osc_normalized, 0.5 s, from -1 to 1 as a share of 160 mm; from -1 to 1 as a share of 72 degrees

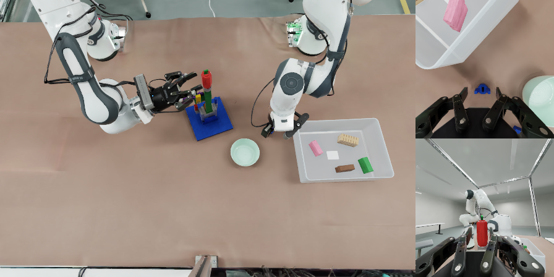R 418 -13 335, -33 91 25, 94 34 0, 46. L 462 289 30, 1 4 -100, 73 -68 -2, 72. Camera 871 50 1022, -35 -4 -94, 0 100 -4

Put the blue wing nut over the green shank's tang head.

[0.000, 0.000, 0.000, 0.000, 0.000, 0.000, -0.06, -0.003, -0.001, 0.001, -0.005, -0.001, -0.006, -0.69]
